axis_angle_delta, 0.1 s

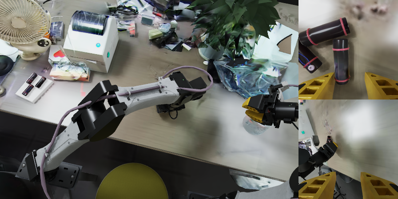R 331 -330 154, 23 67 -71, -24 -67 -70, 33. L 341 -60 13, 24 11 -97, 41 -91 0, 40. Camera 24 -7 698, 43 3 -90, 20 -98 7

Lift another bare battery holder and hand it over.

right position: 0.0 0.0 0.0; rotation: -0.89 -0.14 0.44 0.1; gripper: 3.4
left position: -0.1 0.3 -0.1; rotation: 0.16 0.69 0.71 0.7; gripper: 4.1
